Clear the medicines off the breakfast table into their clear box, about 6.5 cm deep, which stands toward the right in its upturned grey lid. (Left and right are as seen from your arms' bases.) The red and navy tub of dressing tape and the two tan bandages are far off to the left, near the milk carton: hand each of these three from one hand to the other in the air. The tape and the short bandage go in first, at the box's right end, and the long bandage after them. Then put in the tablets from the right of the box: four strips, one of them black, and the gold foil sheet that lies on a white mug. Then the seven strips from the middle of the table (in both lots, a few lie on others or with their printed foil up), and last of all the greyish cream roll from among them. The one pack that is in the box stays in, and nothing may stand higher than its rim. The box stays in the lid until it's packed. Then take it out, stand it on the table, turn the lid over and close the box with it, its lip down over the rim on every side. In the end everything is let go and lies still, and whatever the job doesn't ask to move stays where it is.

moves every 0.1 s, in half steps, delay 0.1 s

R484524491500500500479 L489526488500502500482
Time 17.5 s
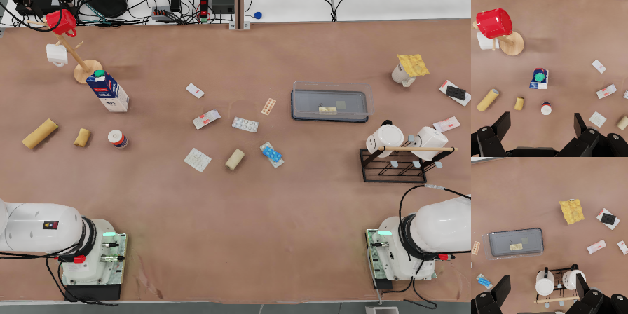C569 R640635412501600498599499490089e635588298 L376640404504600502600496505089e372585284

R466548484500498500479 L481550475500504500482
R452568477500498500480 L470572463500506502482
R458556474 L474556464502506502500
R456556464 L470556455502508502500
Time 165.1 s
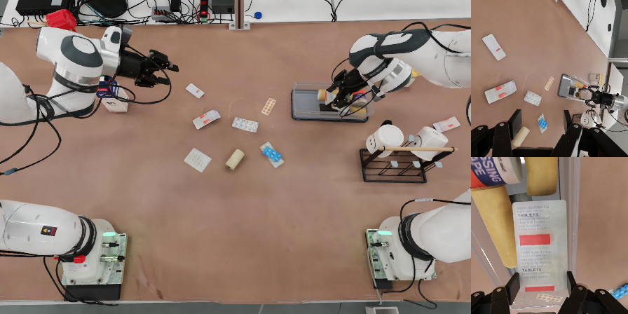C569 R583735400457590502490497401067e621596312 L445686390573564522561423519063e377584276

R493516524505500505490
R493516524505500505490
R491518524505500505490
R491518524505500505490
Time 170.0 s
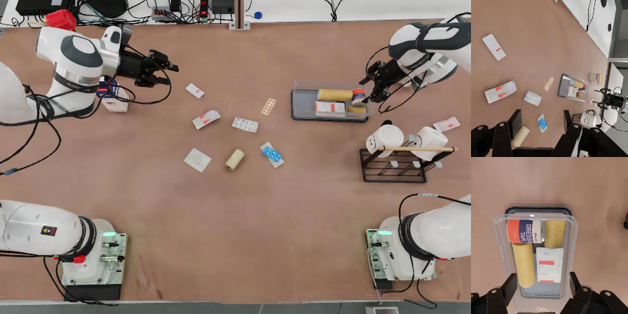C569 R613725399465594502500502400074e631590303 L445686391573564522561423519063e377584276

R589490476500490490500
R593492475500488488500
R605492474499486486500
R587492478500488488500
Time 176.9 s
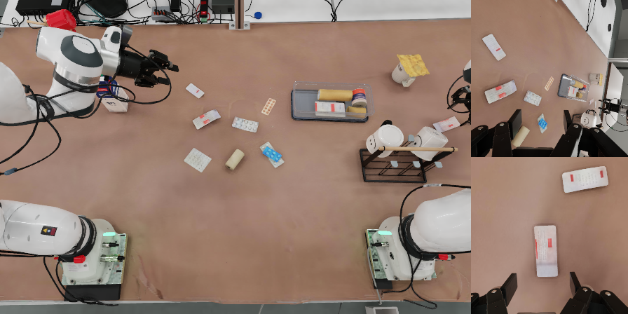C569 R703738382500600499535499406074e646595312 L445686390573564522561423519063e377584276

R520552506502498500488
R524566509
R527570513
R528570517
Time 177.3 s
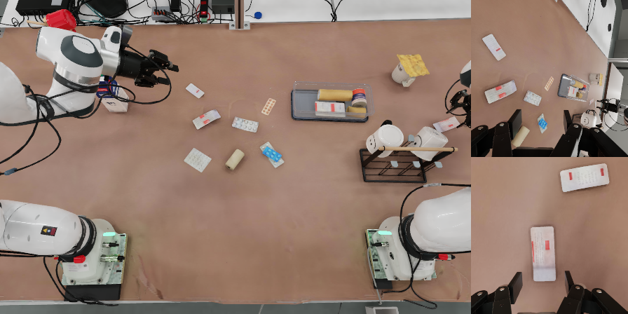C569 R704742381500600499534499406062e647597314 L445686390573564522561423519063e377584276

R526554519
R523550522
R521544522
R519544523
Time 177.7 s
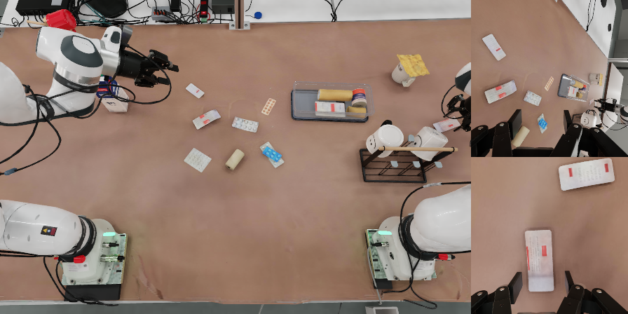C569 R705748380501600498534498406062e649600318 L445686390573564522561423519063e377584276

R519540521
R518540519
R516540519
R516542519
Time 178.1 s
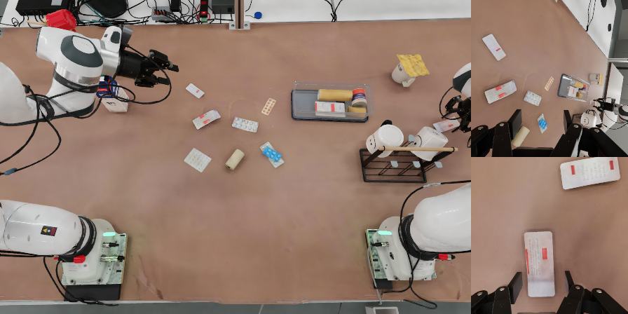C569 R705750381501600498535498406062e649601320 L445686390573564522561423519063e377584276

R516542519
R516536519
R518530519
R516526519
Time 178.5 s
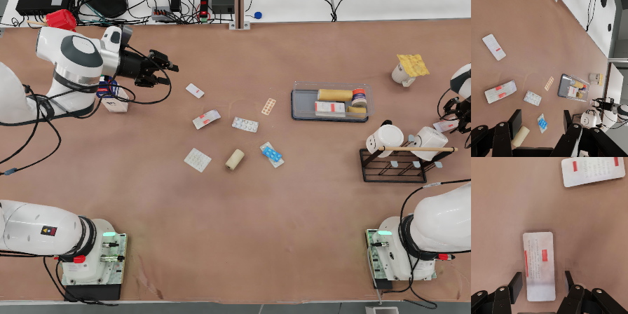C569 R705753381501600498535498406062e650602322 L445686390573564522561423519063e377584276

R516524519
R516524517
R516524517
R515522513
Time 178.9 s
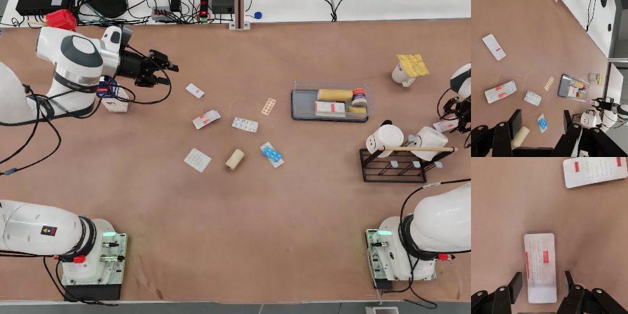C569 R705753381500600499535499406062e650603322 L445686390573564522561423519063e377584276

R512518510
R506510507
R499502504
R496494501
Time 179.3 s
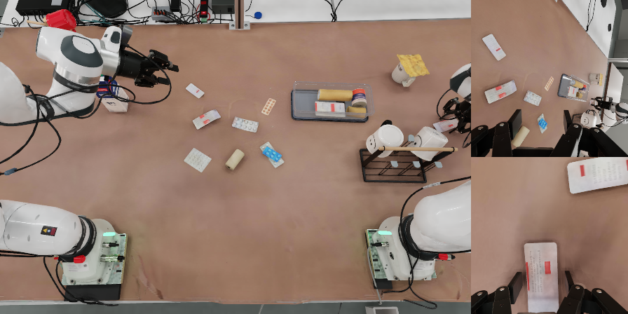C569 R708757383500600499535499406062e651606325 L445686390573564522561423519063e377584276

R496492499
R495492497
R495492497
R495492497
R495492497
R495492497
R495494495
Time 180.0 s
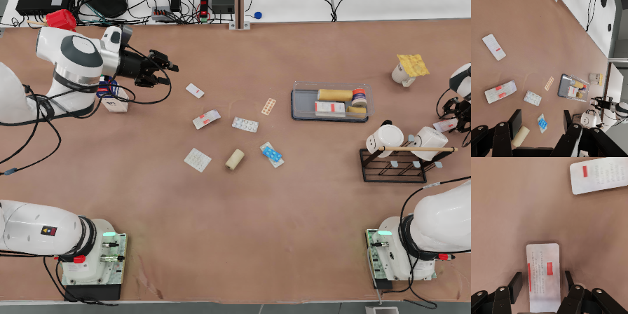C569 R708757384500600500535500406062e651606325 L445686390573564522561423519063e377584276

R495496495
R494498493
R496500493
R496500493
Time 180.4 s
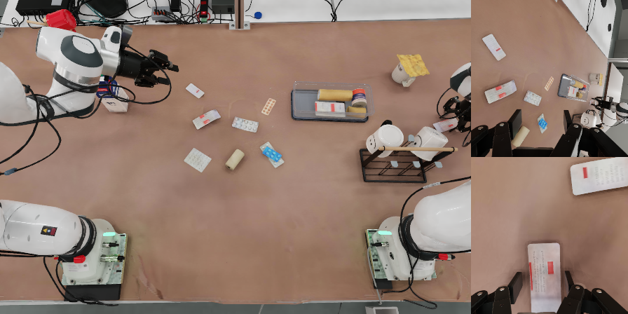C569 R708756384500600500535500406062e651606325 L445686390573564522561423519063e377584276

R497500496
hold
hold
hold
